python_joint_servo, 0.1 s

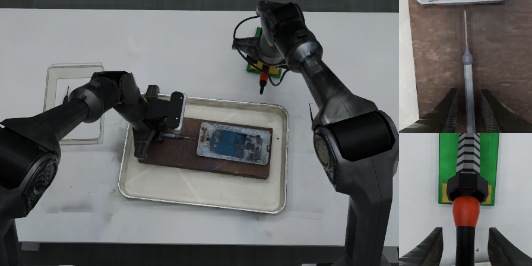R joints 15 122 -100 -6 59 32, 467 -183 95, 23 -5 -97, -23 -97 0, 41. L joints -26 117 -73 -27 46 90, 319 57 36, -5 -30 -95, -99 15 1, 21. Camera -4 -27 904, 35 0 -94, -1 -100 0
right.servo_j([0.270, 2.128, -1.738, -0.103, 1.032, 0.563])
right.gripper.move(0.041)
left.servo_j([-0.452, 2.047, -1.267, -0.469, 0.802, 1.562])
left.gripper.move(0.021)

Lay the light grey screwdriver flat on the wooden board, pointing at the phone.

right.servo_j([0.270, 2.128, -1.738, -0.103, 1.032, 0.567])
right.gripper.move(0.042)
left.gripper.move(0.022)
